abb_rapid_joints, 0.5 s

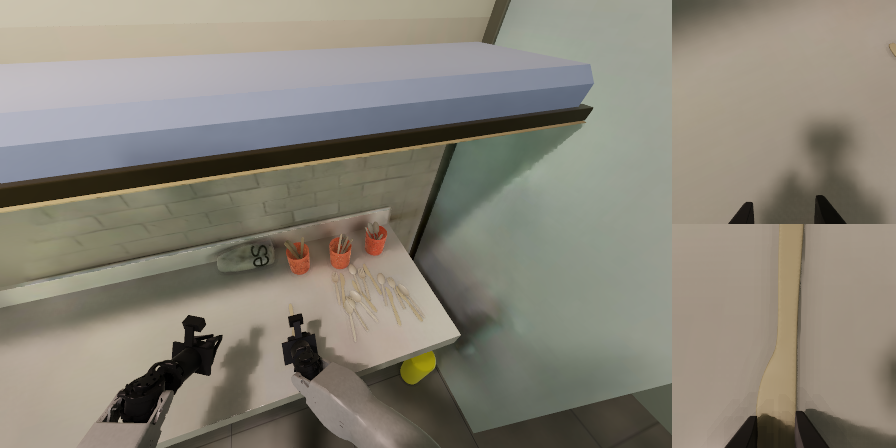R joints -7 -4 55 79 -38 -23 -35, 466 195 13, 65 32 -69, 32 -94 -13, 15. L joints -35 28 15 -117 24 34 13, 410 396 159, 76 -15 -64, -19 -98 0, 24. Torso joints -135. Base. Camera 157 61 849, 72 0 -70, 0 -100 0
T_ROB_R: MoveAbsJ [-7.0,-4.0,54.7,78.8,-38.3,-23.3,-34.6], vmax, fine, tool0;
T_ROB_R: g_MoveTo 15.5;
T_ROB_L: MoveAbsJ [-35.5,28.3,15.4,-116.7,23.6,33.9,12.8], vmax, fine, tool0;
T_ROB_L: g_MoveTo 24.4;
Set_torso [-135.0];
Set_base [0.0,0.0,0.0];

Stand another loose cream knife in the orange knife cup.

T_ROB_R: MoveAbsJ [-7.1,-5.6,55.3,85.2,-39.0,-30.1,-36.3], vmax, fine, tool0;
T_ROB_R: g_MoveTo 9.6;
T_ROB_L: g_MoveTo 25.4;
